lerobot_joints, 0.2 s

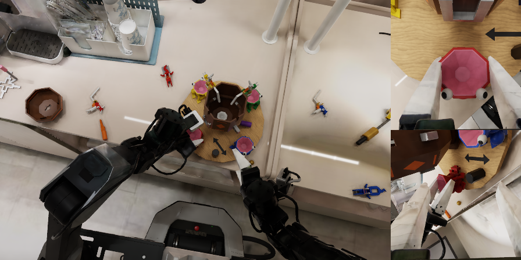R joints 45 107 -34 -38 -16 96, 323 -64 120, 71 40 -58, -50 -28 -82, 69. L joints -30 122 -61 -16 -10 12, 398 69 73, 46 -46 -76, -71 -70 0, 50. Camera 164 24 935, 27 5 -96, 17 -99 0
{"right_j1.pos": 45.3, "right_j2.pos": 107.5, "right_j3.pos": -33.6, "right_j4.pos": -38.0, "right_j5.pos": -15.7, "right_j6.pos": 96.1, "right_grip.pos": 71, "left_j1.pos": -29.7, "left_j2.pos": 122.3, "left_j3.pos": -60.5, "left_j4.pos": -15.7, "left_j5.pos": -10.3, "left_j6.pos": 12.2, "left_grip.pos": 51}

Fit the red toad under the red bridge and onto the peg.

{"right_j1.pos": 45.3, "right_j2.pos": 107.5, "right_j3.pos": -33.6, "right_j4.pos": -38.0, "right_j5.pos": -15.7, "right_j6.pos": 96.1, "right_grip.pos": 72, "left_j1.pos": -29.5, "left_j2.pos": 122.6, "left_j3.pos": -58.2, "left_j4.pos": -20.4, "left_j5.pos": -10.9, "left_j6.pos": 12.0, "left_grip.pos": 8}
